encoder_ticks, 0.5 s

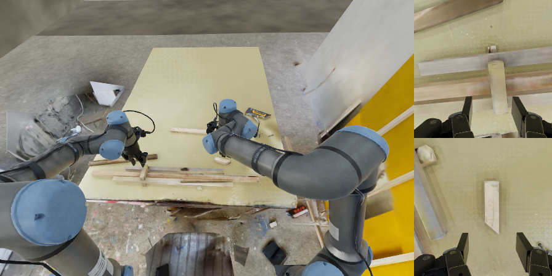R joints -56 -116 -92 -64 91 -33, 587 -154 92, -5 -1 -100, 92 -39 -4, 54. L joints -87 -103 -109 -61 90 15, 515 292 106, -6 -1 -100, -21 -98 2, 45. Camera -42 -68 951, 65 1 -76, -2 -100 -3
1416,724,1004,1317,3086,1667,54,1060,879,805,1349,3072,2213,45

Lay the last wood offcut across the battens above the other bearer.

1423,676,1025,1341,3090,1674,53,1167,778,921,1340,3074,2894,45
